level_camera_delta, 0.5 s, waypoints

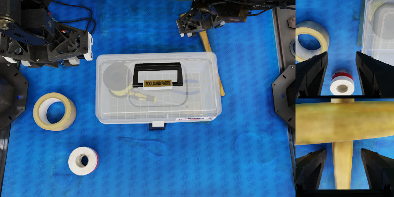R 177 655 370, 18 96 23, 94 -24 24, 42. L -179 452 175, -1 100 3, 100 1 4, 29. Camera 678, 0 98 20, 100 0 0

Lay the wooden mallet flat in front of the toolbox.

R500501499499499500458 L500500500500500500501
